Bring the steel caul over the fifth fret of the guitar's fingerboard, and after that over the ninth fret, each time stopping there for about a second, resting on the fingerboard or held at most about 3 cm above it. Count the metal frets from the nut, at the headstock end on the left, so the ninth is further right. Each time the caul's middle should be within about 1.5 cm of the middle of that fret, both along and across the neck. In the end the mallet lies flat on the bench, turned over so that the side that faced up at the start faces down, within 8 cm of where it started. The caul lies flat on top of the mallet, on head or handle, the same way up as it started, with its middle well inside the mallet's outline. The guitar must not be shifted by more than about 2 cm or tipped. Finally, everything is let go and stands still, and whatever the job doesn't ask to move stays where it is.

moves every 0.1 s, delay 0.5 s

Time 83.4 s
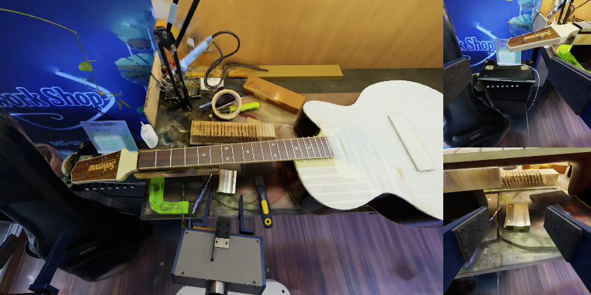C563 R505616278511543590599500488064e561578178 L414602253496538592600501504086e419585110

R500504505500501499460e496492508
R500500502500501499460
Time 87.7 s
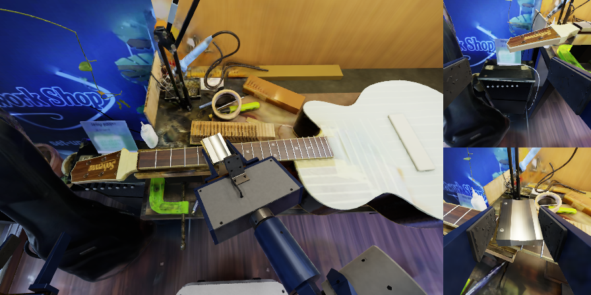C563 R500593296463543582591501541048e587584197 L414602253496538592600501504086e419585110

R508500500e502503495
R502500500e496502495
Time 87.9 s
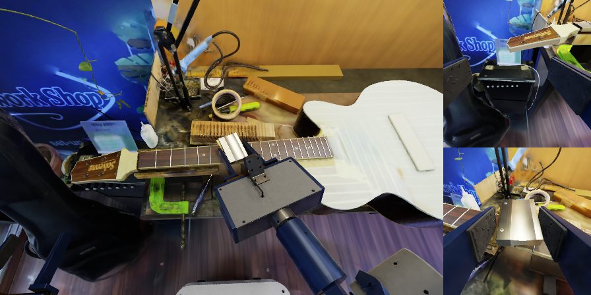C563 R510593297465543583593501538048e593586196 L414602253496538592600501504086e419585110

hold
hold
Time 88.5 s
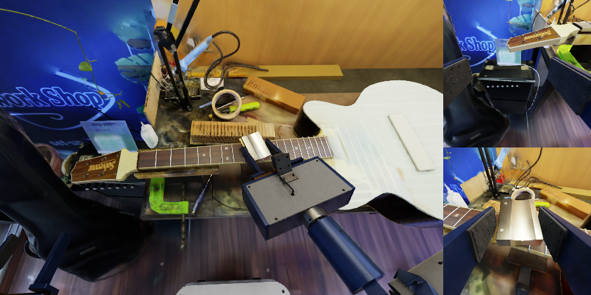C563 R520593298467543584593501536048e600588195 L414602253496538592600501504086e419585110

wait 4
R501500493500503500490
R502500486500505500490
R502500470500509500490
R503499457500512500490
R502502449500515500490
R504505447500517499490
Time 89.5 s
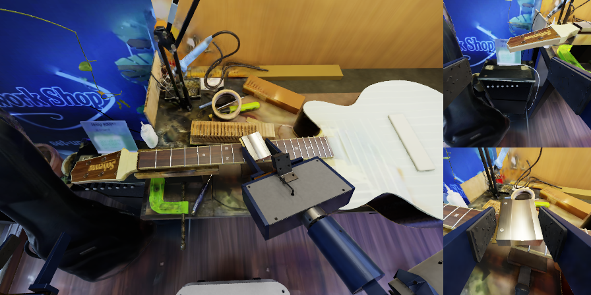C563 R521593297468543585594500535048e599588194 L414602253496538592600501504086e419585110

R503528465500514500490
R502549485500512500490
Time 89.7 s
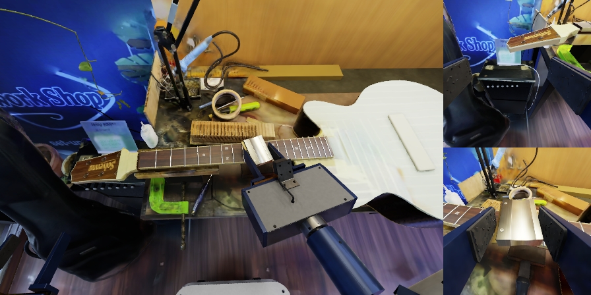C563 R522592292475543587596500528048e595590187 L414602253496538592600501504086e419585110

R505546508499508499490
R504533525500505499490
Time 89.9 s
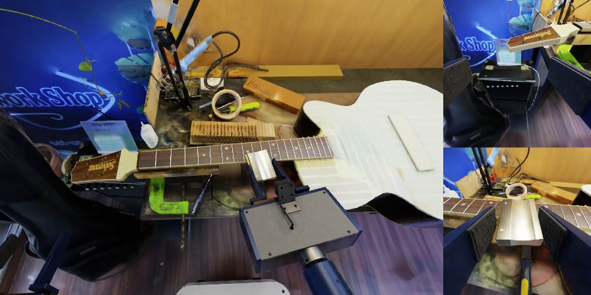C563 R523593284482543588598500520048e591592180 L414602253496538592600501504086e419585110

R506517537501503499490
R505507541
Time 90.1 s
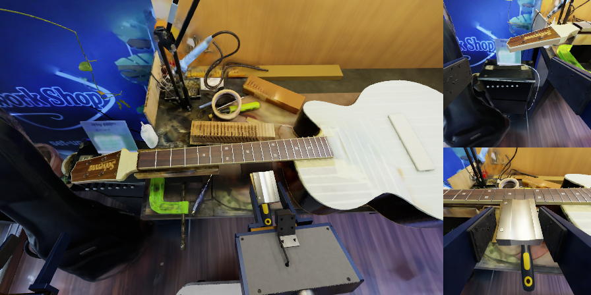C563 R523597273493542591600501507048e585592169 L414602253496538592600501504086e419585110

R505502540
R505503536
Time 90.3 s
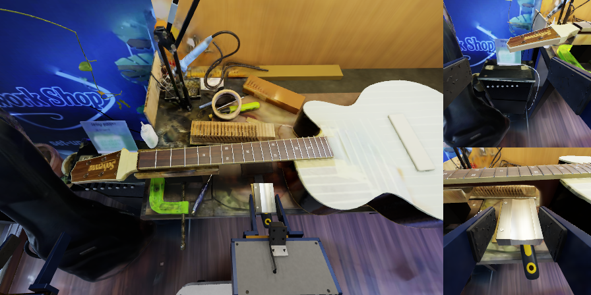C563 R524607272500543590600500500048e583592167 L414602253496538592600501504086e419585110

R503508525
R502511515
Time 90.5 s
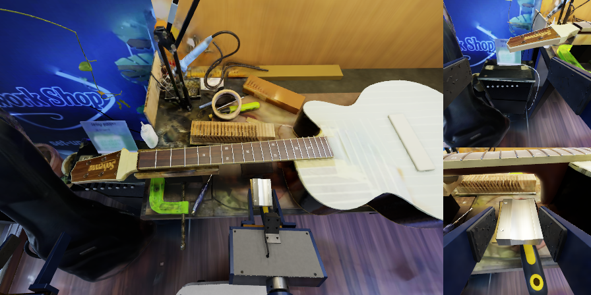C563 R525613279503543590600500497048e582591170 L414602253496538592600501504086e419585110

R500511506
R500510501
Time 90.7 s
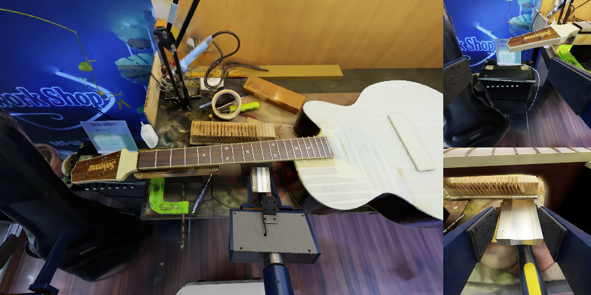C563 R526614289503543590600499497048e581590177 L414602253496538592600501504086e419585110

R500506500
hold
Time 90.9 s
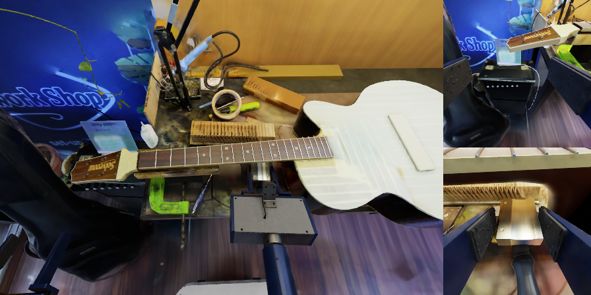C563 R527616295503543590600499497048e581589180 L414602253496538592600501504086e419585110

hold
hold
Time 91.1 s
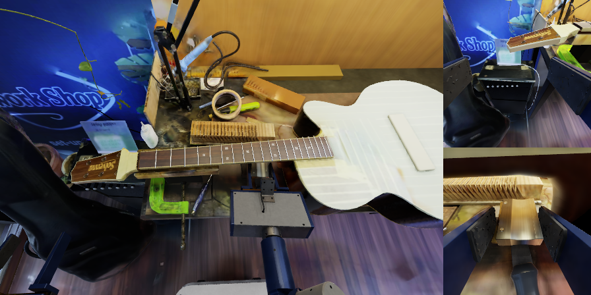C563 R527618296503543590600499497048e580588182 L414602253496538592600501504086e419585110

R500500500500500500514
R500500500500500500513
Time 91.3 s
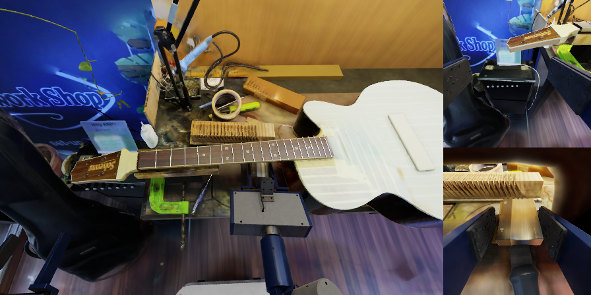C563 R527620296503543590600499497048e580588182 L414602253496538592600501504086e419585110

R500500500500500500509
hold
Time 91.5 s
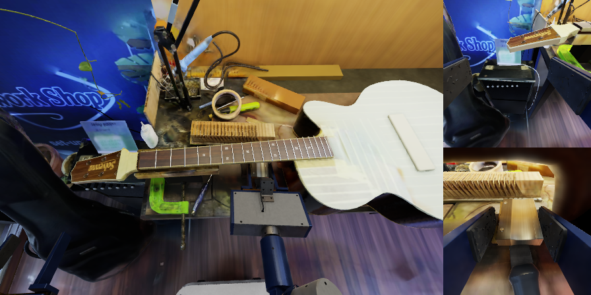C563 R527620296503543590600499497048e581588182 L414602253496538592600501504086e419585110

hold
hold
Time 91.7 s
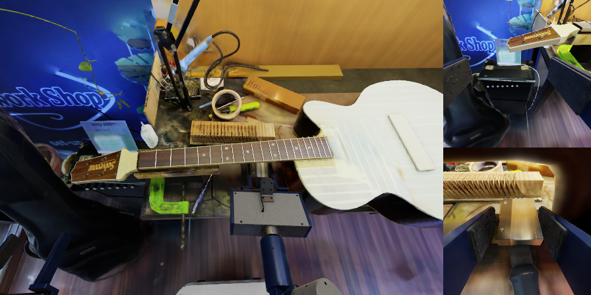C563 R527619296503543590600499497049e581588182 L414602253496538592600501504086e419585110

R500497491
R499494482
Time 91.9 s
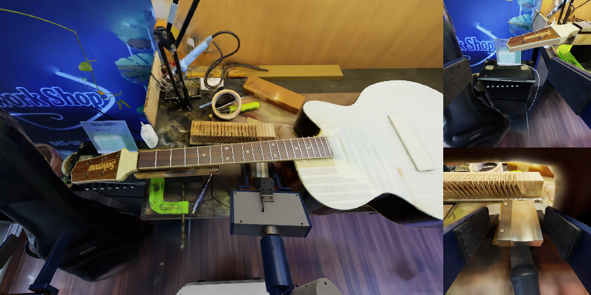C563 R527619297503543590600499497062e581588182 L414602253496538592600501504086e419585110

R498487465
R497481453
R497482454
R498483460
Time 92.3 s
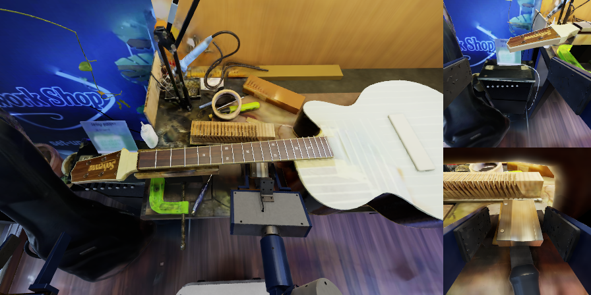C563 R527619296503542591600500497062e581588181 L414602253496538592600501504086e419585110

R498488472
R499493482
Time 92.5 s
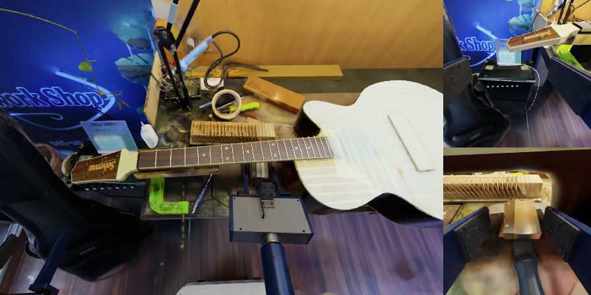C563 R526616291503542591600500497062e581589178 L414602253496538592600501504086e419585110

R500497492
R499500498
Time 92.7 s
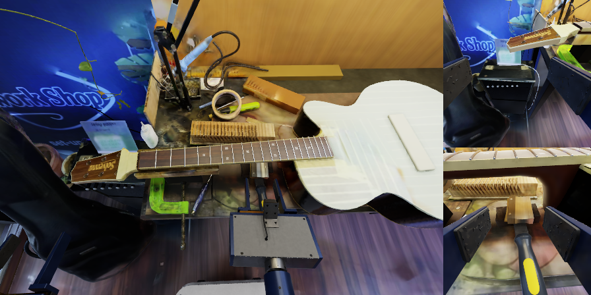C563 R526612281503542591600500497062e582591172 L414602253496538592600501504086e419585110

hold
hold
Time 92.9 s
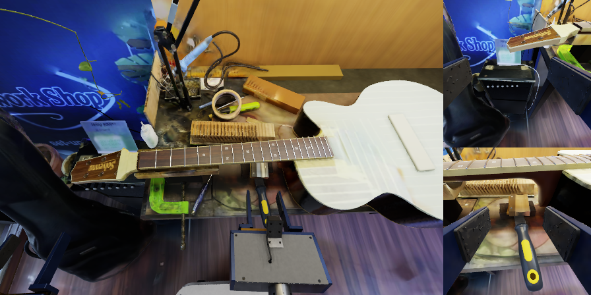C563 R525608273502542591600500497062e583592166 L414602253496538592600501504086e419585110

hold
hold
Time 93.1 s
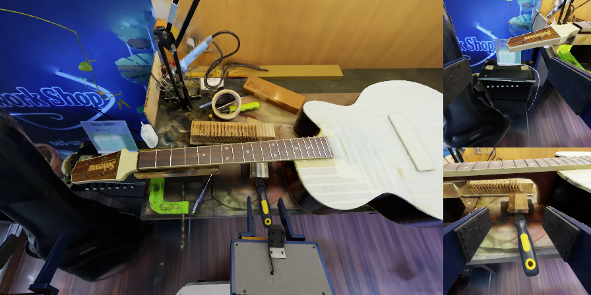C563 R526607271503542591600500497062e583592165 L414602253496538592600501504086e419585110

hold
hold
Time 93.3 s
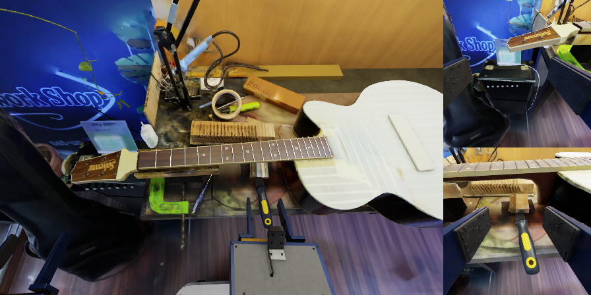C563 R525607271502542591600500497062e583592165 L414602253496538592600501504086e419585110

hold
hold
